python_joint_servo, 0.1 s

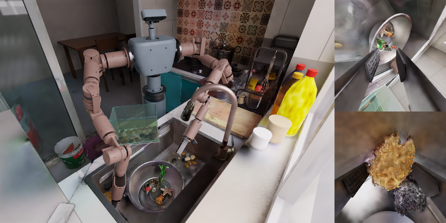R joints -19 78 -7 -21 74 75 121, 550 -486 -159, -4 -32 -95, -97 25 -5, 81. L joints 0 96 33 -61 -133 14 -90, 561 -105 3, 26 -72 -65, 66 -36 66, 30. Camera 1101 -463 706, -73 38 -56, 46 89 0
right.servo_j([-0.337, 1.370, -0.119, -0.363, 1.296, 1.312, 2.116])
right.gripper.move(0.081)
left.servo_j([-0.001, 1.680, 0.569, -1.056, -2.322, 0.250, -1.571])
left.gripper.move(0.030)

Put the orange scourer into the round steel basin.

right.servo_j([-0.343, 1.373, -0.117, -0.350, 1.295, 1.305, 2.107])
right.gripper.move(0.082)
left.gripper.move(0.029)
